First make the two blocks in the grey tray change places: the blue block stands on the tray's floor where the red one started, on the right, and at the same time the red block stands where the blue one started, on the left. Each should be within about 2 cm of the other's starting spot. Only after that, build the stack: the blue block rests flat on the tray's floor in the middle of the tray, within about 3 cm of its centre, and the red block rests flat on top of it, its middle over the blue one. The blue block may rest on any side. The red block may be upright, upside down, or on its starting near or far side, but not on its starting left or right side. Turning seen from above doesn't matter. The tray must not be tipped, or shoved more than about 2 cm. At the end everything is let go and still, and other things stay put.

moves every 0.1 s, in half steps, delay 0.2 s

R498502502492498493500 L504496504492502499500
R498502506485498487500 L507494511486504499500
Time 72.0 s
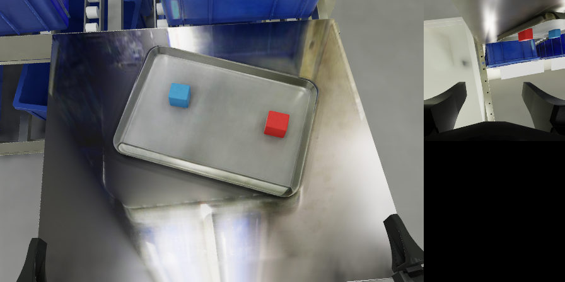C566 R569634279476519595403485479086 L424628266500517599400507499086

R487498515472490476500 L512482527476506500500
R480484523466484468500 L519464541470510500500
R466472536464474466500 L526454562468510500500
R457468543462468465500 L529456574466510502500
R455472545468466470500 L534460590466510502500
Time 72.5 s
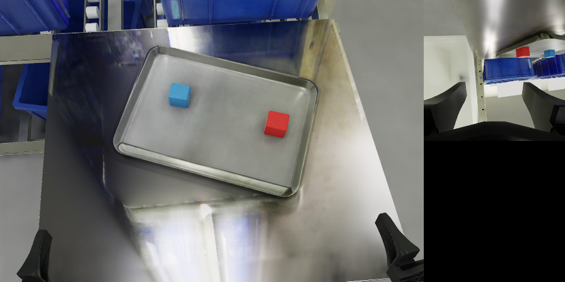C566 R566636281474544586404495473086 L426627271504536593400506501086

R459474541479468483500 L526470564478506503500
R451472549479462487500 L527474570478504503500
R432470564479452489500 L534478588474504504500
R417466577477446490500 L545478613470504506500
R406472582480438493500 L554484626472504506500
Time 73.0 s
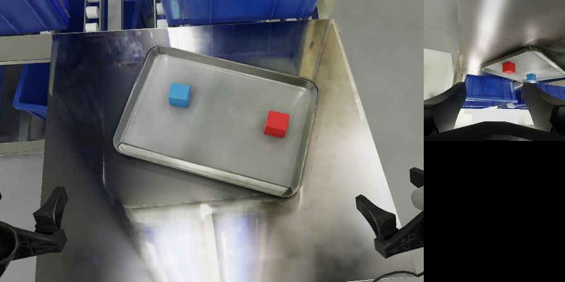C566 R558634289466564569412504452086 L431624285507555583400504506086

R400476584480436495500 L558492628472504506500
R392484581484430495500 L566496627476502506500
R391490577484428497500 L572496621476502506500
R401502574488432493500 L581496612478502507500
R411508572495436492500 L583494606480504507500
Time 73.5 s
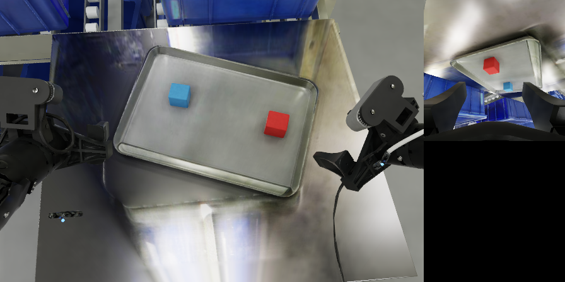C566 R541635310451578539440502420086 L443627312506574567400500509086

R432502558501450492500 L590490590482506503500
R451494543505462492500 L593486578484508501500
R471472512504478500500 L598476563488510497500
R481456491502486504500 L599464553492510493500
R485444479501490508500 L582452536497508492500
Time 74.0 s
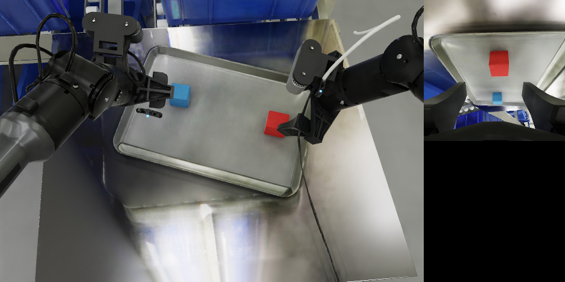C566 R529646329451585520469504405086 L462637336505585552401498514086

R486442475501492508500 L565442524501508492500
R488442473499492510500 L536432506505504492500
R488442473499492510500 L514424495506502494500
R489446477501494508500 L505420488508500495500
R491458485501496508500 L503416486510500495500
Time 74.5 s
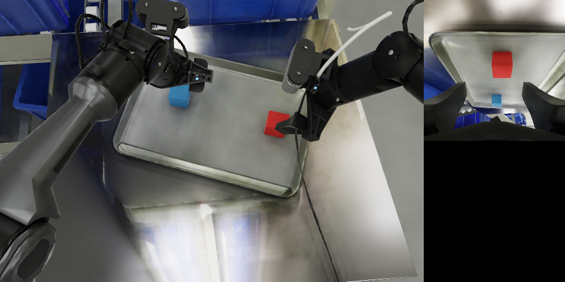C566 R528646329451585518472504404086 L476643345510588546402501520086

R495478490 L503416488510500495500
R496494494 L503416488510500495500
L501422488508500495500
L501434492508500495500
L500456496506500496500
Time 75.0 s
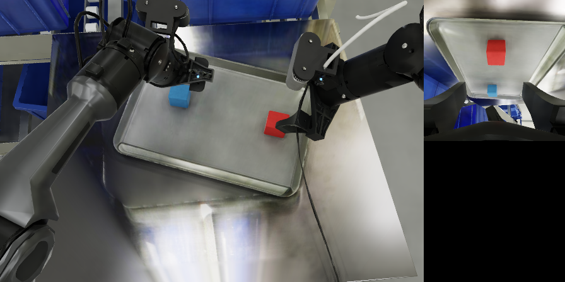C566 R526640327447583518474504404086 L476639344510588546402501520086

L500478500
L500494500
hold
hold
hold
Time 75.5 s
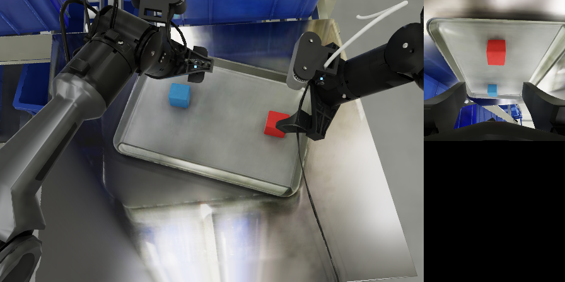C566 R527640327447583518474504404086 L476633343512587549402502520086

R498522504496502498495 L504526504500498502495
R494544506494502498495 L505550508498498502495
R490574505492502497492 L507590511498498504492
R486598505490500497492 L505626512496498506492
R486598499492500497492 L501632510494498506492
R488590497494500496492 L499620508496498504492
R492564495498500496492 L498588506498498502492
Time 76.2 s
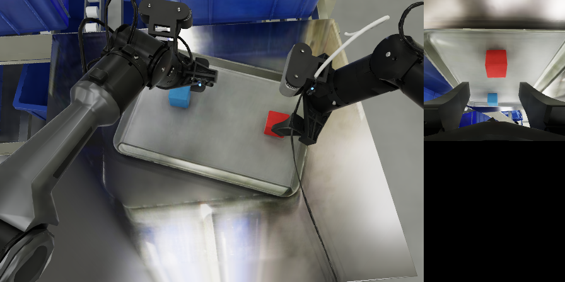C566 R525652328448584514473499404073 L478648344510588547402502519072

R494548496500498498492 L498562506500500500492
R496532496500498498492 L498542504500500500492
R496526494498498498492 L496532502500500502492
R498518494498498498492 L494526500500500502492
R499514492498498498492 L494522500500498502492
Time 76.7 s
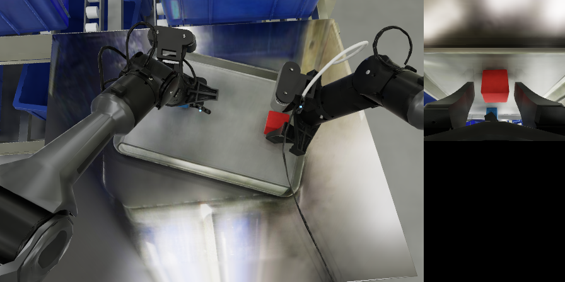C566 R525660328448584514473500404060 L478658345511588547402502519059

R499514492498498498492 L494518500500498502492
R499512492498498498492 L494516498498500502492
R499512492498498498492 L494518498498500502492
R499512492498498498492 L494518498498500502492
R498510494498498498492 L494516498498500502492
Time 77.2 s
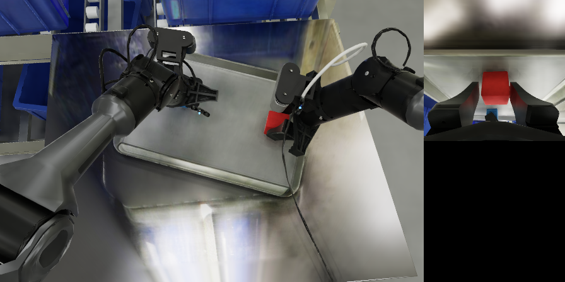C566 R525661328448584514473500404045 L478659345510587547402502518044

R498506496498498498492 L496510500500500502492
R498504498500500498492 L496506500500500502492
R500502498500500498492 L496506500500500502495
R502502498500500500492 L496506498498500500495
R502502498500500500495 L498504498498500500506
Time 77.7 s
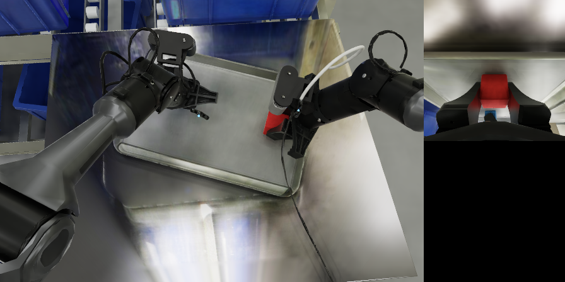C566 R524662327449585514473499404034 L478660345510587547402501519036

R502502498498500500506 L498504498
R500482498 L498486496
R500464496 L498466496
R504436500 L499442492
R506412504 L499416490
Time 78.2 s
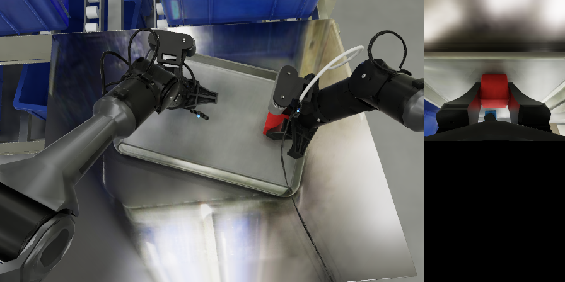C566 R524662327449585513473499404034 L478660345510588547402501519036

R506412504506500502500 L500408494
R506424502506500502500 L502408498
R506450502 L504434498
R504468504 L504456500
R503478508 L506466502
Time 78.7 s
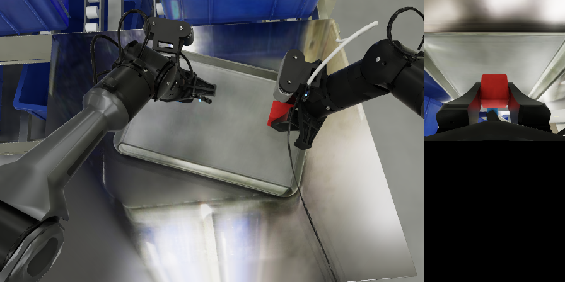C566 R525650326449585513473499404034 L477651343508589545402500519036

R503480508 L506468502
R503480510 L506468504
R503480510 L506468504
R501484508 L506472502
R502490504 L504482502
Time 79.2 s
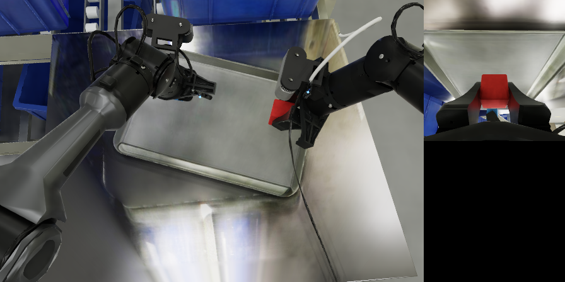C566 R525648326449585513473499404034 L477649343509589545402500519036

R500496502 L502492500
hold
hold
hold
hold
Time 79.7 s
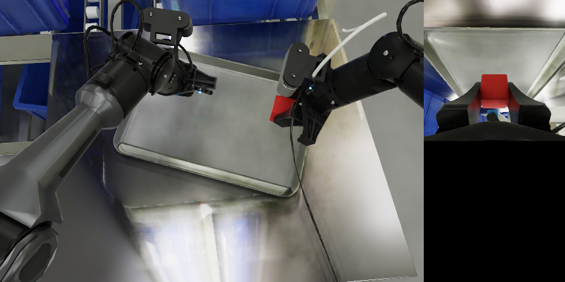C566 R525647327449585514473500404034 L477646343510588546402501518036

R521500513500510500500 L522502497500510502500
R542498527502522500500 L544504495498518502500
R585494546502540500500 L587504484498534500500
R617492556502554498500 L620510474498546500500
R639494555502562498500 L643514461498556500500
R645494552504564496500 L651512454500560498500
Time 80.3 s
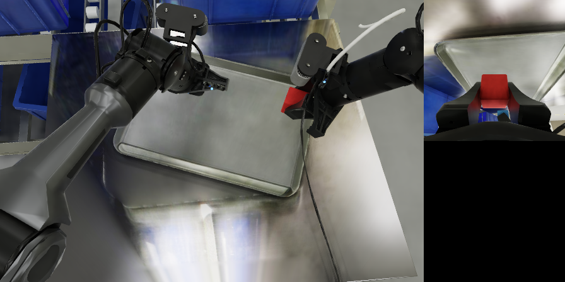C566 R533646331451585521460500408034 L486644343516588546405501530036

R618496538504552498500 L650514446500562498500
R592496526504540498500 L646516442502562496500
R555500516502524498500 L628530444502554496500
R531504510502512496500 L610542451500544496500
R518506507502506496500 L572554467498528498500
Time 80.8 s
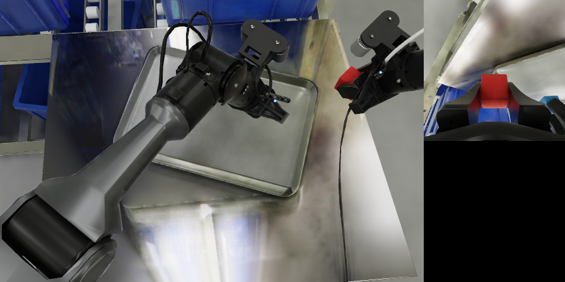C566 R557643339462585538430500429034 L516646333535587536426502568036

R514506507502504496500 L541558481496516500500
R516506507504504496500 L520550493496506500500
R516506507504504496500 L512538501
R516506507504504496500 L510524501
R516504507502504498500 L510516501498498496500
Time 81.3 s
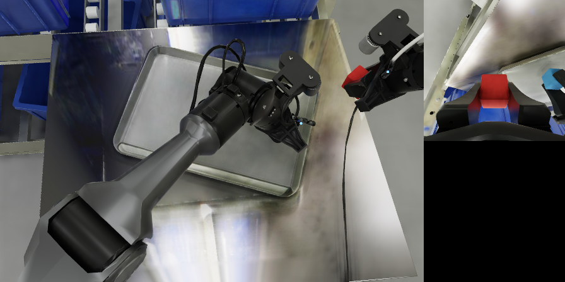C566 R560643340464585539427500431034 L526657327538588527440502580036

R516504507502504498500 L506516498498498498532
R514504507502504498500 L504518498498498498532
R512504507 L504506498498498498519
R512504507502504496500 L504500496
R512504507 L492478493496498500500
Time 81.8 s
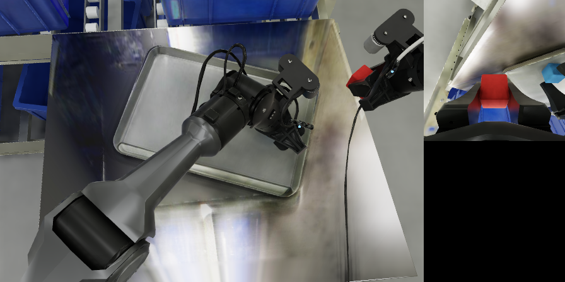C566 R562643340465585539426500433034 L527658327539588528439502579066

R514504507 L483458491
R516504507504504498500 L459434479496494500500
R515504509 L440414472498490500500
R479500517502496498500 L412432460496486500500
R440498524502488498500 L395458453496484500500
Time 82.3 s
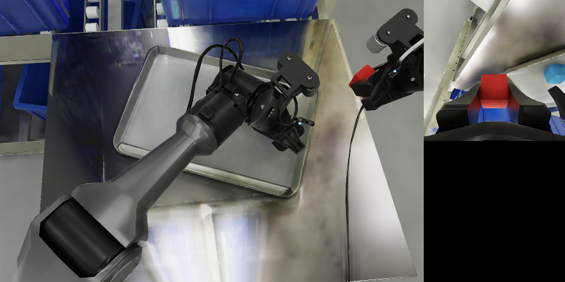C566 R564643340465585540425500434034 L523650324537589527439502579067

R393492543504482500500 L384490440494484502500
R362492553504478500500 L380510430494484502500
R344492554506478500500 L383524420494484504500
R338492549506478500500 L385534414492484503500
R335492537508480501500 L409536428492488501500
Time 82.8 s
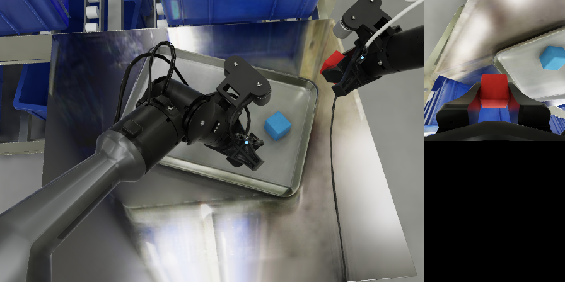C566 R543641348460584537433501425034 L498643310532590528431502573067

R334490527508480503500 L430538443494490502500
R333490513510482503500 L460532471494492502500
R333488503510484503500 L479530489494494500500
R336492491510486503500 L488528499494494500500
R337494481512486505500 L490528501494494502500
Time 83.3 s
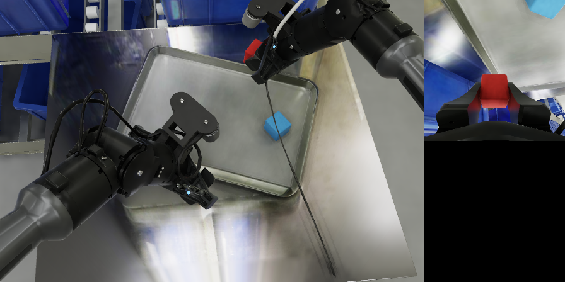C566 R511641352454583532445501417034 L485644299530591529428502570067

R353504478512488505500 L490528501492494501500
R369512481514490505500 L490528501492494501500
R410526490512494503500 L490530501494494502500
R446534498510498501500 L490528501494494502500
R475522510512500499500 L490528501492494501500
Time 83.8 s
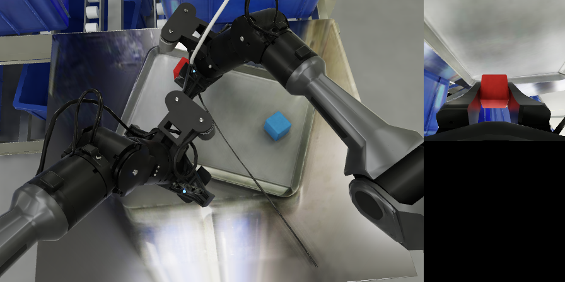C566 R478650345450583526455501411034 L484644300530591530427502569067

R487506519516502501500 L488530503492494501500
R491492521516502501500 L488530503492494501500
R491484519516500503500 L488530501492494501500
R491478517514500505534 L490530501492494501500
R491472519514502507534 L490530501492494501500
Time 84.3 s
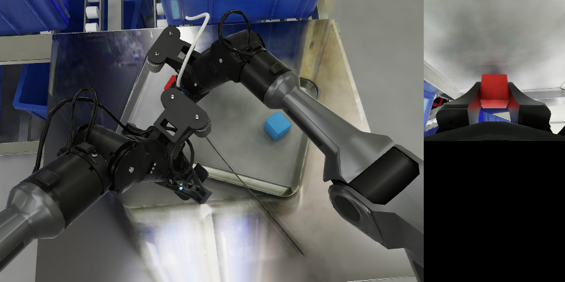C566 R477659344453585525455501410034 L483644301530591530426502567067

R493466518512502507521 L490530501492494501500
R495464516512502507500 L490530501492494501500
R503442512512502507500 L490530501492494501500
R511420509513502509500 L490530501492494501500
R534398506513508511500 L490530501492494501500
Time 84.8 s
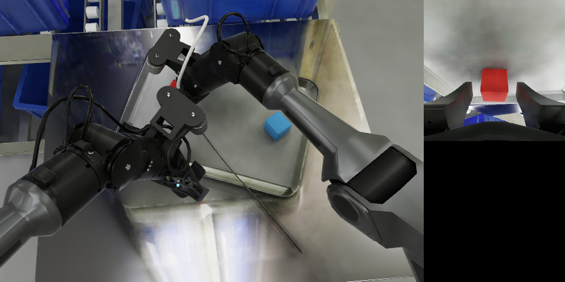C566 R477659344453585525455501411067 L482644302529591531425502566067

R554382508515514511500 L490530501492494501500
R594404500510526505500 L488530501492494501500
R625430492506536498500 L488530501492494501500
R648466480503540492500 L490530501492494501500
R656488472501542488500 L490530501492494501500
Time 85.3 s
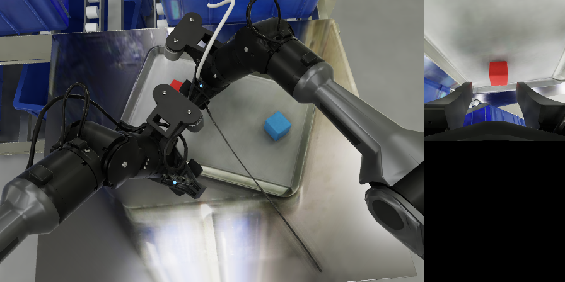C566 R488647341455585527448500415067 L480644303529591531424502565067

R649504458497538488500 L501528512490494501500
R640514447495536488500 L511526523490496503500
R608514451497528490500 L514524559490490503500
R579512459499520492500 L510524589488486503500
R543506483502510496500 L496528614488480503500
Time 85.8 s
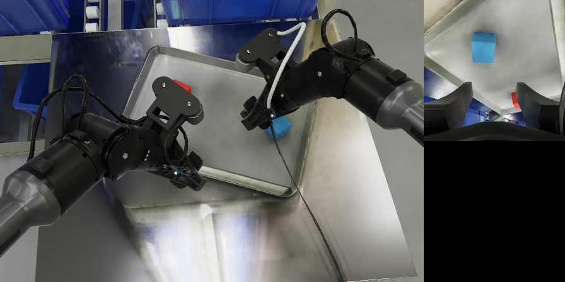C566 R521647327472592528425497434067 L482642308529590532423502564067

R520502501506504496500 L481530627490476505500
R509500513508500497500 L474532621490476505500
R505502514508498497500 L470532612492478505500
R505502514510498497500 L472532582494484504500
R505502514510498497500 L476530559494488504500
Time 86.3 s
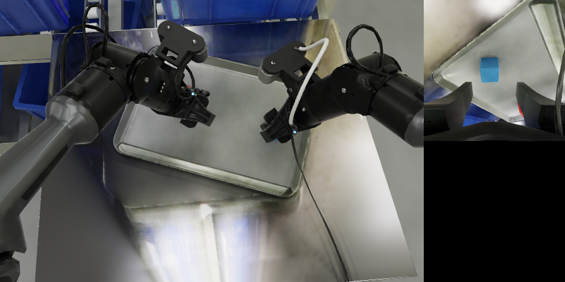C566 R525647323475593527421496439067 L480643334523591534415501553067

R505502510508498497500 L484526529494492502500
R502500506 L489522511494494502500
L494518502494496500500
L496518500
L496518500
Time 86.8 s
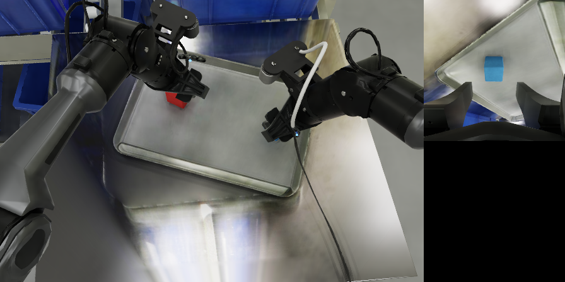C566 R526648325476592530422500438067 L477644341520592534413500549067

L498520500
L498516498
L500508498
hold
hold
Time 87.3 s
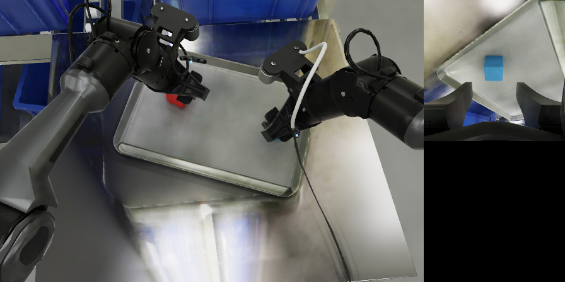C566 R526648325476592531422500438067 L477646341519592533413501549067

hold
R496522500498500500500 L499518510502498500500
R490542499498502500500 L499536520504496500500
R488562503496504502495 L500556524504496500500
R488576505496504502495 L503566522
R492568503496500500492 L501558514502498502495
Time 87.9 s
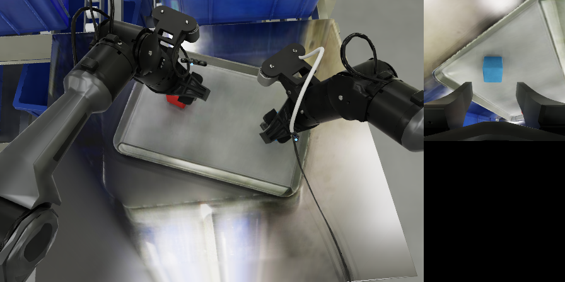C566 R525651325475592531421500438065 L478651343520592534412502547067

R494552504498500500492 L501544508502500502495
R494534502498500500492 L502526506504500502492
R496524502498500500492 L502516504504502502492
R498516500498500500492 L500508504504502502492
R498512498498500500492 L498506502504502502492
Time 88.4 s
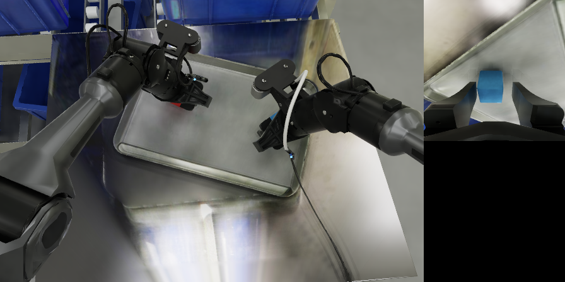C566 R524660326476592531421500439053 L478659345519592533411502546058

R498512498498500500492 L498504502502502502492
R498510498496500500492 L498502500502502502492
R500510498496500500492 L498500500502502502492
R500508498498500500492 L498500502504502502492
R500504500498500502492 L498500502502502502492
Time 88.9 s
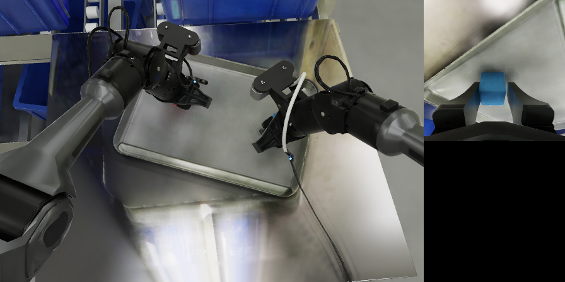C566 R524661326476592531421500439038 L478660345519592534411502546043

R500502500498500502492 L500498500502502500492
R500502500500500500492 L500498498502502500492
R502502500500500500495 L500498500500502500495
R502502500500500500495 L500498500500500500495
R504482500500500500506 L498480498500500500506
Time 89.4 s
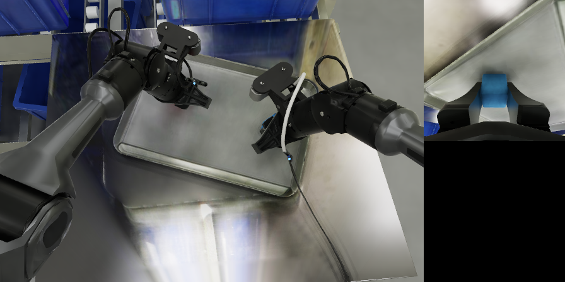C566 R524662325475592530421499438032 L478661345519592535411501546038

R504464500498502498500 L496460496498498500500
R508440499 L494438494
R510416499502502500500 L494416496
R512416501 L496420496
R514430501 L496432494500498498500
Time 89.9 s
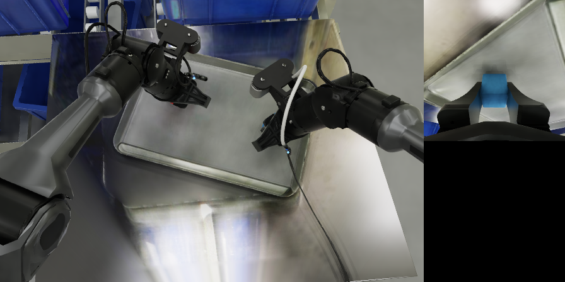C566 R524658325476593528421498439032 L477657344518593533412501547038

R512456501 L498458494
R510472501 L498476498
R506482500 L500486500
R506482502 L500488502
R506482502 L500488502
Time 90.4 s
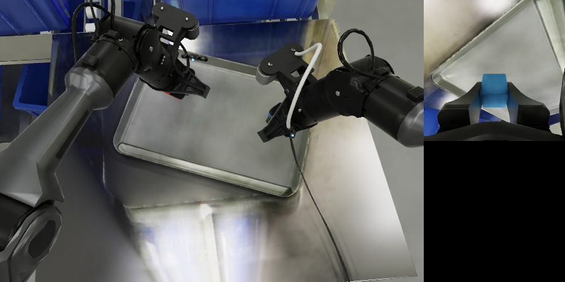C566 R525650324476593528421498439032 L477648343518593532412501547038

R504482502 L500488502
R504486504 L500488502
R502492502 L500490502
L500494502
hold
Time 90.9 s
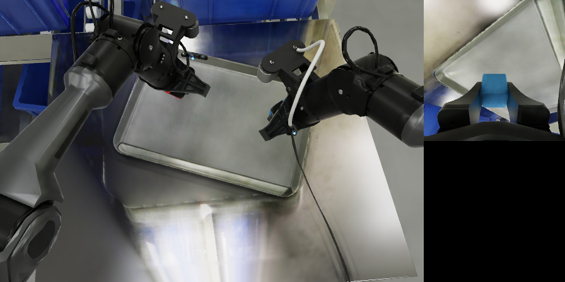C566 R526648325476592529421499439032 L477647343519593533411501546038

hold
hold
L487498491
L471498484500498498500
R474498506500496502500 L440498464500496500500
R445496512500488502500 L419502448500494500500
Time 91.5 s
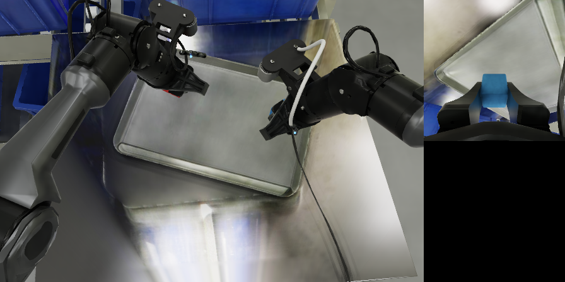C566 R526647325476592530421499439032 L475645342518593533411502545038

R402494526502478502500 L425506449500494500500
R370500529500472502500 L441508456500494500500
R362518523500470502500 L468512476
R369534515500472502500 L485516489
R403552506500480504500 L494518498
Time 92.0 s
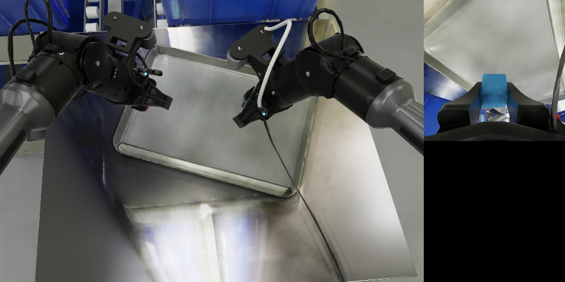C566 R508646332471591529429500430032 L460643333516592534408501540038

R436558502500486504500 L496520500
R468548502502494504500 L496520500498500500500
R482532505504498506500 L496520500
R488518501502498506500 L494520500
R490514499 L494520500496498500500
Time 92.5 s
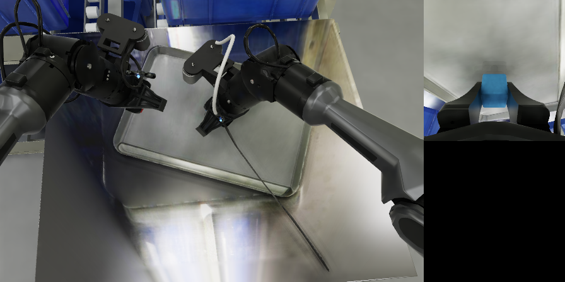C566 R496657333469592526435500424032 L459643333517592535409501540038

R492510497502500504536 L494520502
R494508498502500502536 L494518502
R494498498502500502522 L496518500
R494488496 L496520500
R503466492502500500500 L496518500496500500500
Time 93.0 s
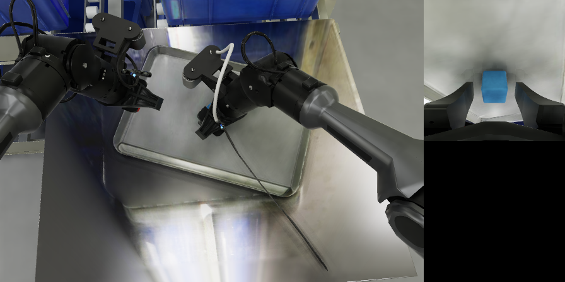C566 R496660333468591526436499423065 L458643333516592535408501539038

R511444491 L496518500
R537426480500504500500 L494520500496498500500
R560414474500506502500 L494520500
R597430462500514502500 L532518500496508500500
R625454452500518502500 L570520499494518502500
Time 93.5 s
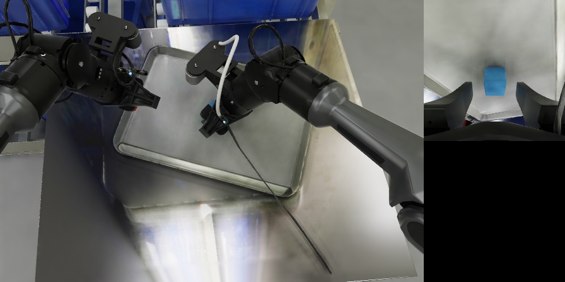C566 R499653331470592525435500424067 L457643334516592535407502538038

R636482441498520502500 L620520502496530502500
R635498437498520500500 L658524501494538502500
R602506445500516500500 L669526495496540502500
R573508453500512502500 L665524487496538502500
R538510474500506502500 L629524483496530502500
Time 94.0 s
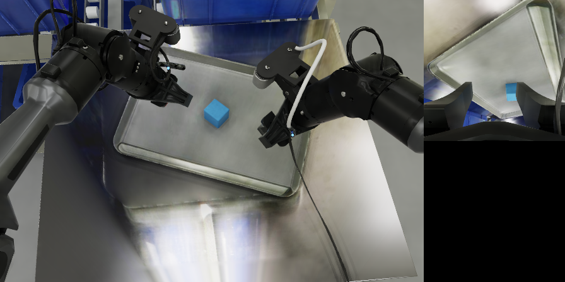C566 R526644320474592528426500433067 L475641336521592534414501550038

R515510489 L597524482498522502500
R500512498 L555522488498514502500
R496512498 L524520494498508502500
R496514498 L508518497
R496514498 L506516496
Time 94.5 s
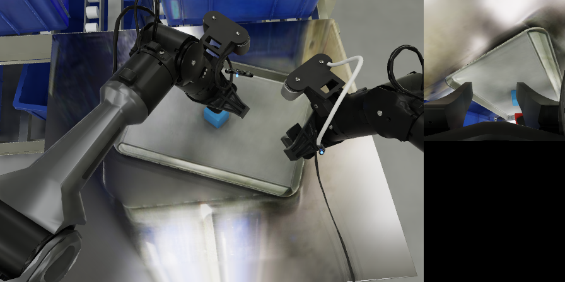C566 R533643316475592530423500436067 L496643334526592530423501564038

R496512498 L506516496
R498508500 L506516496
R498508500 L506514496
R500508500 L506508496
R500506500 L504504498
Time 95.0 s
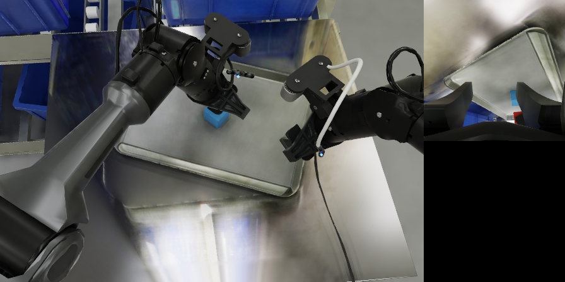C566 R533644316474592530423500436067 L496645334526592529424501565038

hold
hold
hold
hold
L496510506502496498500
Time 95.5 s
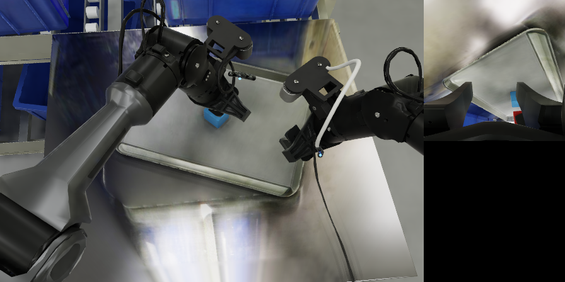C566 R533645316474592530423499436067 L497645333526592528425501566038

L491522509502494496500
L491532509502494496500
L491536507
L494528506
L492522505
L494516504500498500530
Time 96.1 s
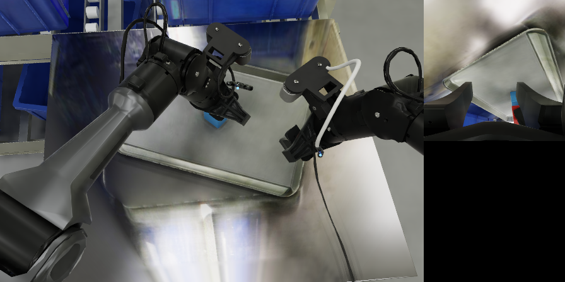C566 R533645316474592530423499436067 L497649334527592529424501565038

L494512502500498502530
L492508501500498500517
L490502501498498500500
L479482491
L469460480498498504500
